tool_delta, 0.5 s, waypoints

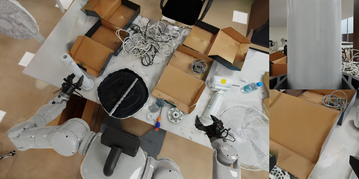R 449 900 104, -1 56 83, 100 0 1, 89. L -395 910 417, 54 -14 83, 84 0 -54, 52. Camera 1120, 0 95 31, 100 0 0

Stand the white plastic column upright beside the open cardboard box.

L494495501500504501459
